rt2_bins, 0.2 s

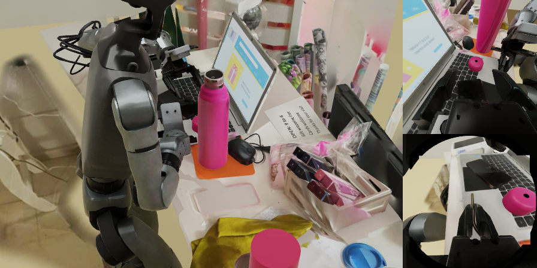R 97 120 25, -1 88 -48, 100 0 -2, 6. L 164 200 95, 34 -83 -44, -92 -38 1, 66. Camera -25 -949 917, 15 75 -64, 98 -19 0

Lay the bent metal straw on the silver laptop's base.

0 127 128 128 127 128 127 183 128 128 128 128 128 128 45
